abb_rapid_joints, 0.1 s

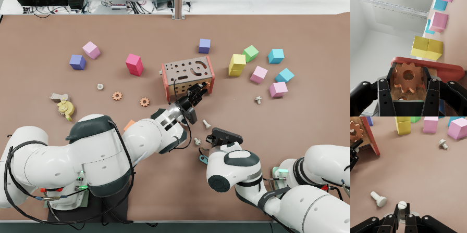R joints -9 -35 101 -155 -11 146 120, 169 -186 92, 66 -22 -72, -33 -94 -1, 13. L joints -98 55 35 -114 153 112 -120, 411 -118 114, 64 -76 8, -12 -20 -97, 51. Camera -87 27 1040, 35 0 -94, 0 -100 0
T_ROB_R: MoveAbsJ [-8.7,-35.4,100.9,-154.9,-11.4,146.2,120.2], vmax, fine, tool0;
T_ROB_R: g_MoveTo 12.8;
T_ROB_L: MoveAbsJ [-98.3,55.5,34.6,-113.8,152.7,112.1,-120.4], vmax, fine, tool0;
T_ROB_L: g_MoveTo 51.2;

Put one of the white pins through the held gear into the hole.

T_ROB_R: MoveAbsJ [-4.3,-21.0,85.8,-151.9,-10.1,141.9,109.3], vmax, fine, tool0;
T_ROB_R: g_MoveTo 0.3;
T_ROB_L: g_MoveTo 10.7;
